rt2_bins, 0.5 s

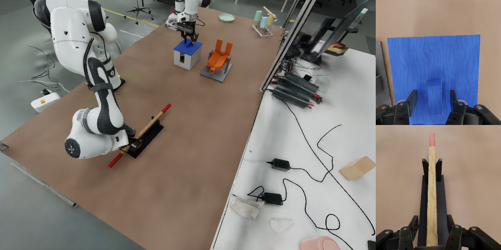R 461 -831 84, 8 68 -73, 99 -11 1, 52. L 336 17 160, -1 1 -100, -100 4 1, 57. Camera 854 -1140 861, -21 54 -82, 89 45 7

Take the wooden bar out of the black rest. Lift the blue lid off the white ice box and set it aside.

0 128 128 127 129 128 128 103 128 128 127 129 129 128 88
